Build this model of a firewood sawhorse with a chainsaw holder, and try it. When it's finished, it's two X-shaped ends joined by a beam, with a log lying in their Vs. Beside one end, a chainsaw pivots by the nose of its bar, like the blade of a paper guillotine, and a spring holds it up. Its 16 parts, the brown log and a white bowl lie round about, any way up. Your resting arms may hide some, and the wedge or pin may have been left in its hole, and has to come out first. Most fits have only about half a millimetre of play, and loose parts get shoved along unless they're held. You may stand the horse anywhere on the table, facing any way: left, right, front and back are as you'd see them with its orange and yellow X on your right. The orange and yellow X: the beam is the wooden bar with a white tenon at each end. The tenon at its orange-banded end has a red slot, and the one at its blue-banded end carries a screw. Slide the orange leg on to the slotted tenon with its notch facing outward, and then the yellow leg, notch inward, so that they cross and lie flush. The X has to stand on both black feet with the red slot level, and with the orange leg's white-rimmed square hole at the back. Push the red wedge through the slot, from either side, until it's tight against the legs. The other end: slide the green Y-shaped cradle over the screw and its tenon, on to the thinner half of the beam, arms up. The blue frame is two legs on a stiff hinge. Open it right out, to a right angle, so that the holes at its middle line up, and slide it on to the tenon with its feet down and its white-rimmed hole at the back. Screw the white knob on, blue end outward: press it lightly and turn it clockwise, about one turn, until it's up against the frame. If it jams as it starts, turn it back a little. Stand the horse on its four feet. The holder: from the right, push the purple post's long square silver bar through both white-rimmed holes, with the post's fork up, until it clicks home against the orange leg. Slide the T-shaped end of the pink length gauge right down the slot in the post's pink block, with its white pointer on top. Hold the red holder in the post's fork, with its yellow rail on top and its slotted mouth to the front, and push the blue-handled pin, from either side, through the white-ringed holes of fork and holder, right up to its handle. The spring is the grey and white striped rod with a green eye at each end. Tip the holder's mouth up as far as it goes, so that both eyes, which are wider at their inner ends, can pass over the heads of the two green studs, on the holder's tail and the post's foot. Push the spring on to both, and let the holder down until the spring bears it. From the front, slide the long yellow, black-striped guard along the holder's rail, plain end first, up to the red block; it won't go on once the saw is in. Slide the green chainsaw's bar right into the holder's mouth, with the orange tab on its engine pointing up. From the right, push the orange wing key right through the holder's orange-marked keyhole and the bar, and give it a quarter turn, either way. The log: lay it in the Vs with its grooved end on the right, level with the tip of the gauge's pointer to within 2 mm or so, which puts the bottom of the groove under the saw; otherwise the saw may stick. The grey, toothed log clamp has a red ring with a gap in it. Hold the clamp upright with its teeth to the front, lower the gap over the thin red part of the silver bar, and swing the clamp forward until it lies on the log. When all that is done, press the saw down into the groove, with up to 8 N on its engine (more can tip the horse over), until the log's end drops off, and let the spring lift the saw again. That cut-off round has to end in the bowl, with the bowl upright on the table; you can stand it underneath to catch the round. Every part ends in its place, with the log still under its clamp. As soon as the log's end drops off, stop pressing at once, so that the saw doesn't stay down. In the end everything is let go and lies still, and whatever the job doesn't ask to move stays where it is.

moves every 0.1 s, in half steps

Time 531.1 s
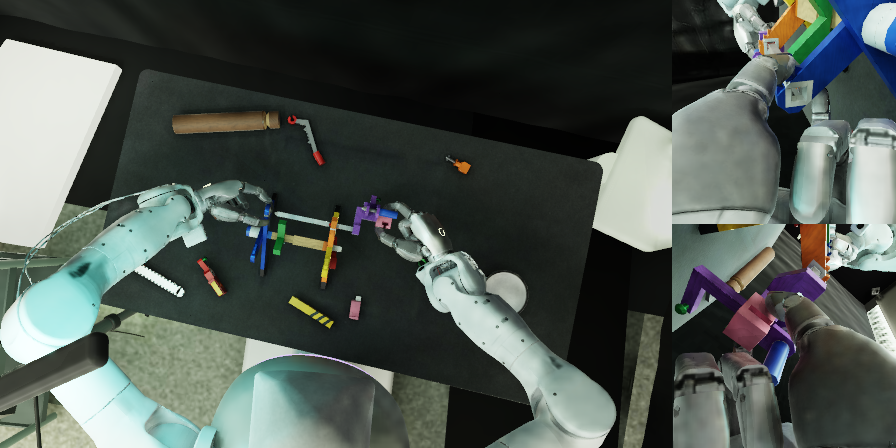C587 R528795271414548518471484406023e607733183 L466790274580534451512571569027e395702229

R492500501
R493500502
R492500501
R492500501
R492500501
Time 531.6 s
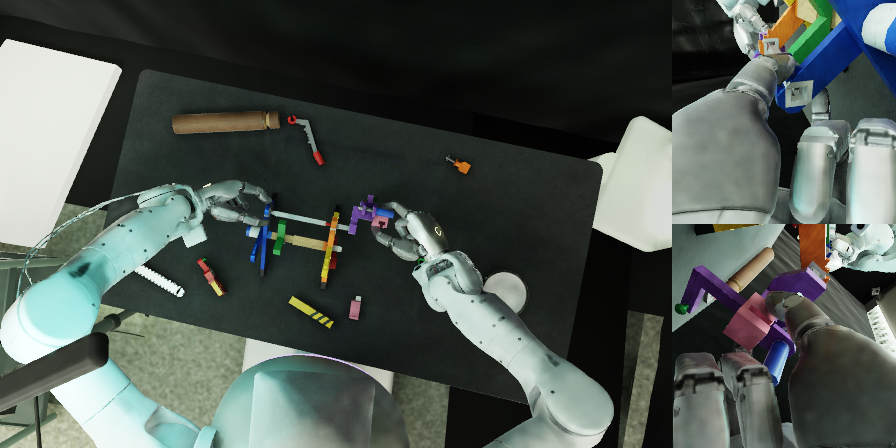C587 R526795271414548519471484406023e606734184 L466790274580534451512571569027e395702229

R494500501
hold
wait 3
R496500502502498501490
R493500502503498505490
R496500502
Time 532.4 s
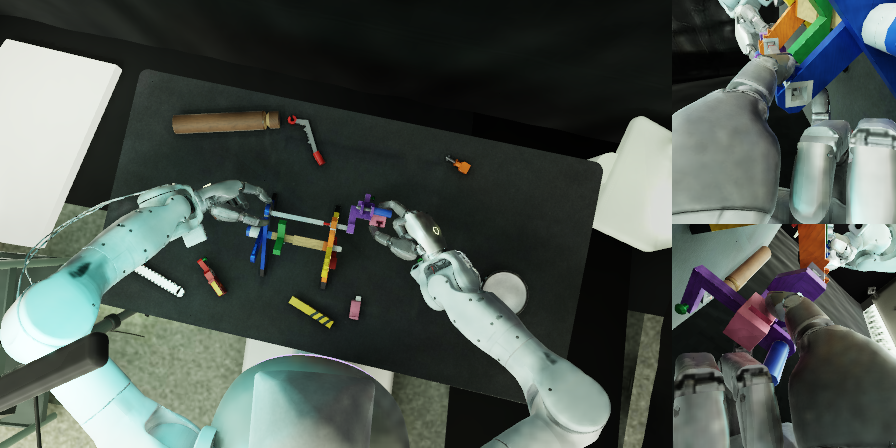C587 R525795271413546519472485405022e606735185 L466790274580534451512571569027e395702229

hold
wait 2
R496498499
R492498501
R490500502
R493500502
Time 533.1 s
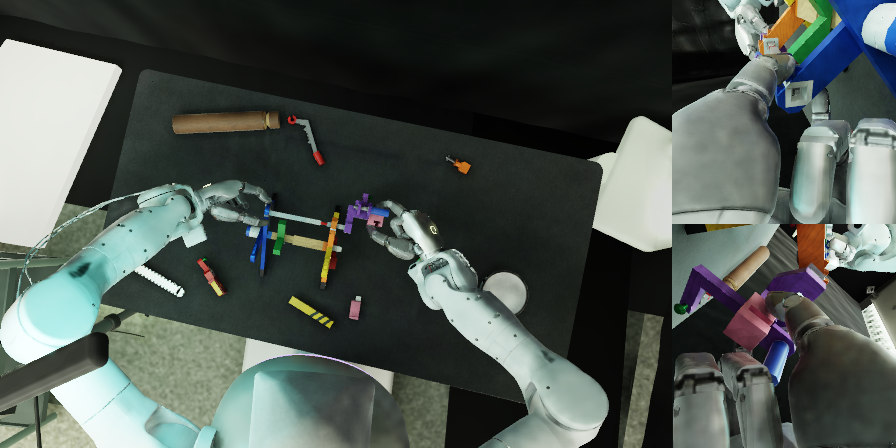C587 R524795272413546519472485405022e605735185 L466790274580534451512571569027e395702229

R493498502500500497490
R492498501
R492500501
R493500502
R493500502
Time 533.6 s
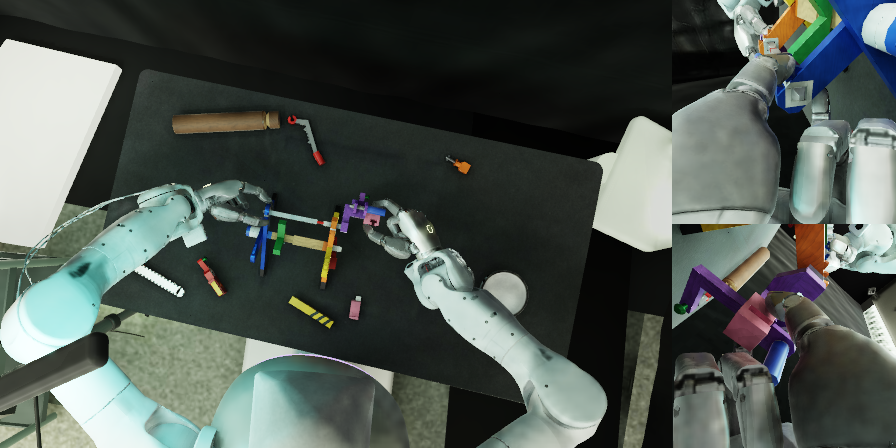C587 R522795272413547518472485405022e605735186 L466790274580534451512571569027e395702229

R492500501
R492500501
R493500502
R493500502
R493500502
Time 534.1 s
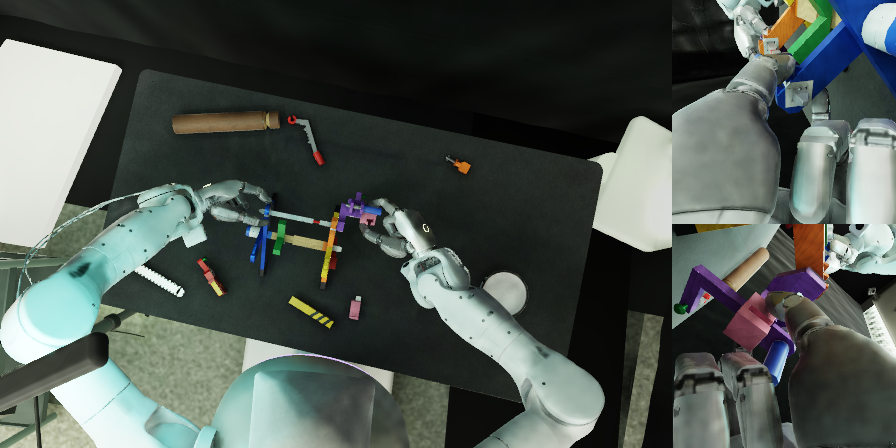C587 R519795273413547518472485405022e604736187 L466790274580534451512571569027e395702229

R494500501
R494500501
R496500499
R500500500
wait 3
R498500499500500500520 L498500499500502500520
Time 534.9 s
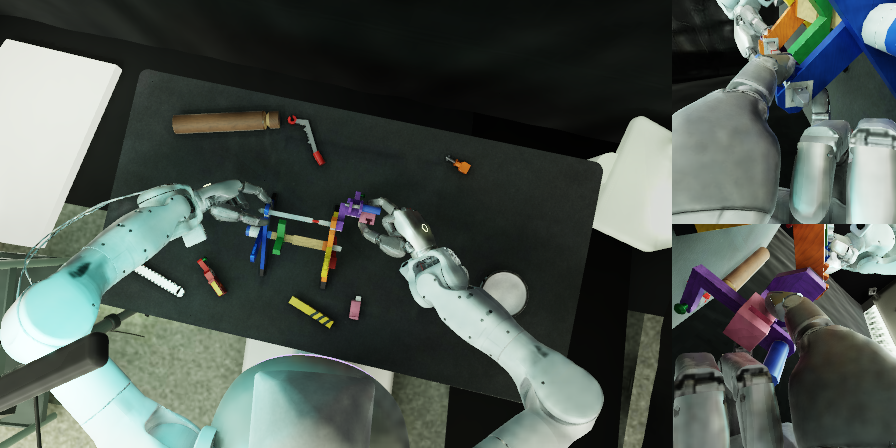C587 R519795273414547519472485405022e604736188 L465790274580535451512571570027e395702229

R498500499500500500520 L498500499500502500520
R500500500500500500514 L501500498500502500516
hold
hold
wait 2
R507506498 L490500500
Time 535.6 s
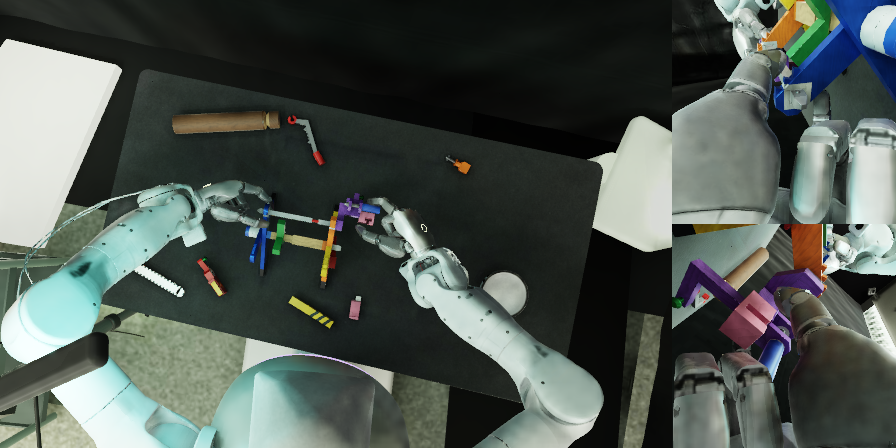C587 R519794273413546518472485405036e604736188 L465791273580535450512571569040e395702229

R515510494 L480502499
R519512492 L477502500
R518514494 L477500500
R517512495 L483488499
R512508497 L490478500e477496481
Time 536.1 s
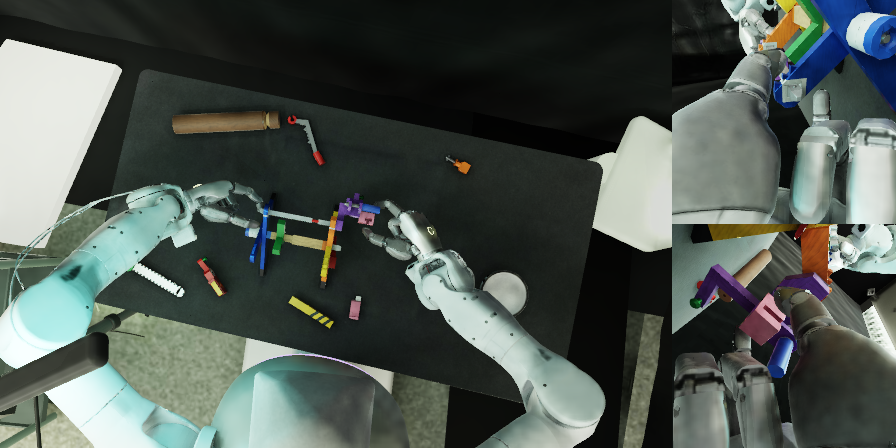C587 R523797271413546518472486405036e605736186 L460789273579535450512571569040e392702227

R510508498 L492478501e478498480
R508508496 L490482500
R505504497 L494482501500498500490
L499482502500498500490
L500482503
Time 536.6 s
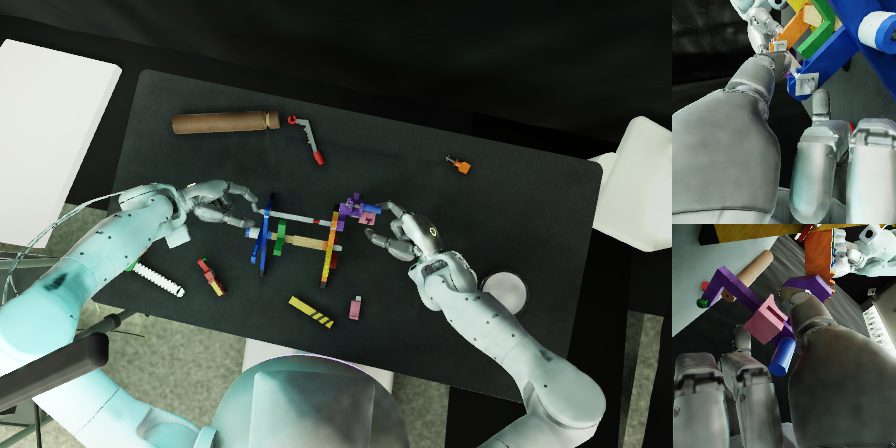C587 R524798271413547519472486405036e605736185 L458784273580535451512571569033e389700223

L500484500
L500484500
L499488502
L500490500
L500490500
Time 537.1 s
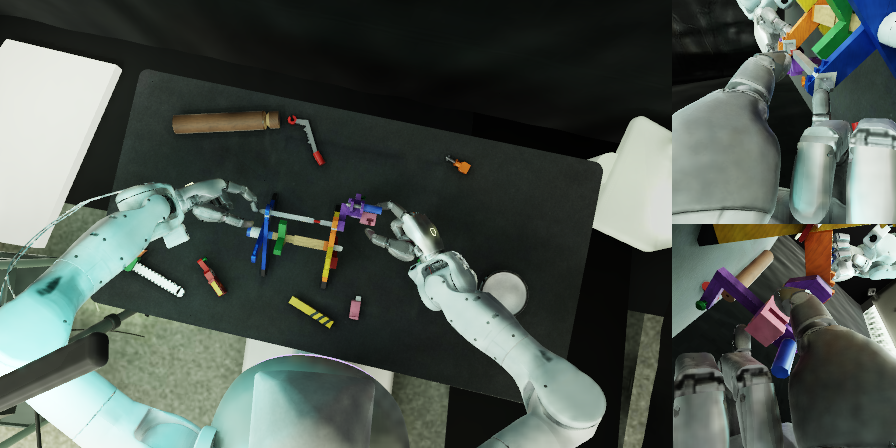C587 R524798271413547519472486405036e605736185 L459781273580535451512571569033e387699222

L499490502
L500492500
L500492500
L500492500
L500492500
